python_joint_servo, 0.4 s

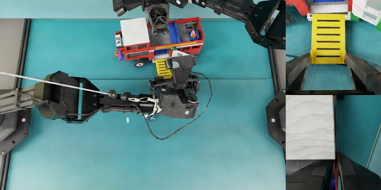R joints -34 40 -31 0 82 -44, 302 -25 104, 0 -1 -100, 99 15 0, 3. L joints 1 59 -40 45 88 -105, 154 -60 26, 70 22 -68, 18 -98 -12, 45. Camera -149 8 809, 29 1 -96, 0 -100 -1
right.servo_j([-0.589, 0.699, -0.549, 0.004, 1.435, -0.760])
right.gripper.move(0.003)
left.servo_j([0.022, 1.031, -0.694, 0.785, 1.530, -1.828])
left.gripper.move(0.045)

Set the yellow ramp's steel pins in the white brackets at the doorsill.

right.servo_j([-0.590, 0.695, -0.543, 0.006, 1.429, -0.765])
right.gripper.move(0.014)
left.servo_j([0.020, 1.033, -0.695, 0.786, 1.531, -1.829])
left.gripper.move(0.061)
